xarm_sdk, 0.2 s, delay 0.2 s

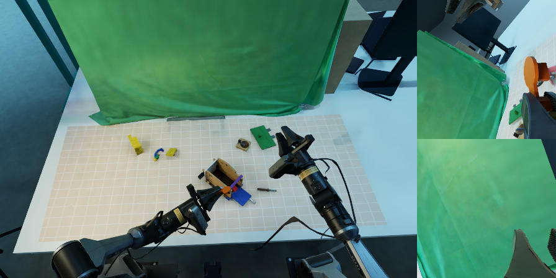R 329 -187 391, 94 35 5, 8 -34 94, 26. L 208 13 246, 52 -85 6, -47 -34 -81, 11. Camera -112 33 1027, 56 0 -83, -2 -100 -2
right.set_servo_cartesian([329.5, -187.1, 390.6, 87.0, -20.4, 111.5])
right.set_gripper_position(220)
left.set_servo_cartesian([208.2, 12.8, 246.3, -86.0, -35.4, -150.9])
left.set_gripper_position(97)

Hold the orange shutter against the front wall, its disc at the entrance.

right.set_servo_cartesian([315.1, -170.7, 389.9, 84.6, -0.2, 116.5])
right.set_gripper_position(222)
left.set_servo_cartesian([205.3, 14.5, 242.6, -86.7, -34.5, -150.4])
left.set_gripper_position(0)
